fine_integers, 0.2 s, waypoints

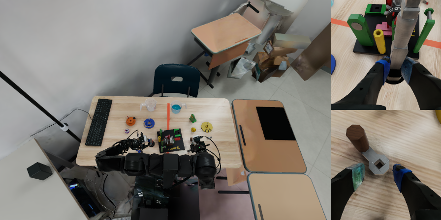R 269 -208 15, 66 9 -74, 28 -95 14, 36. L 228 121 115, 30 -81 -51, -95 -30 -7, 14. Camera -172 31 1268, 50 0 -87, 3 -100 2
26894,-20830,1476,28628,4986,11148,3626,22819,12147,11525,18633,-14169,11274,1403

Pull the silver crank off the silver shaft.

26899,-20850,1477,28620,4975,11149,3718,22179,12379,9848,18802,-13465,11073,0
